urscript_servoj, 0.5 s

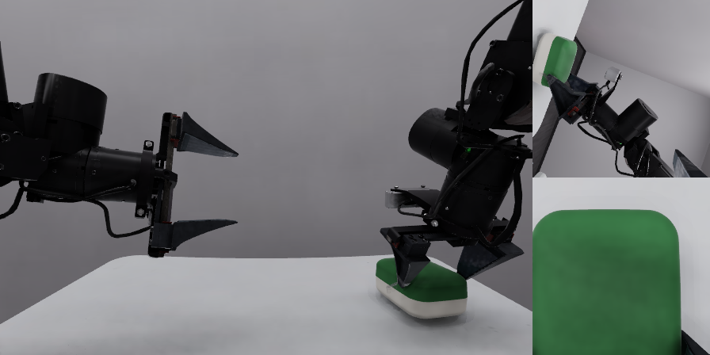R joints 15 99 38 -2 2 3, 331 -226 53, 42 8 -90, 19 -98 0, 87. L joints -22 108 24 74 44 -100, 307 47 180, 40 -91 -13, 35 1 94, 87. Camera -39 -6 203, 100 1 -3, 1 -100 -1
servoj([0.2671, 1.7337, 0.6683, -0.0341, 0.0436, 0.0445]) # right
rq_move(2) # right
servoj([-0.3811, 1.8796, 0.4241, 1.2903, 0.7596, -1.7416]) # left
rq_move(3) # left

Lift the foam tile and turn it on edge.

servoj([0.2605, 1.7957, 0.6514, 0.0515, 0.0318, 0.0322]) # right
rq_move(0) # right
rq_move(0) # left
